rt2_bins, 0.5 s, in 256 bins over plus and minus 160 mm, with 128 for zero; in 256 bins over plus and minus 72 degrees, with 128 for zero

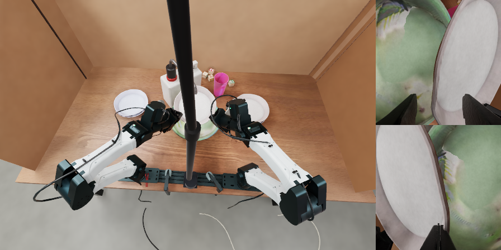R 249 -79 197, 56 56 -61, -14 -66 -74, 3. L 241 77 193, 65 -52 -55, 25 -54 80, 41. Camera -187 6 878, 49 3 -87, 7 -100 1

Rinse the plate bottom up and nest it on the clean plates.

0 128 128 128 129 128 128 255 128 128 128 128 128 128 255
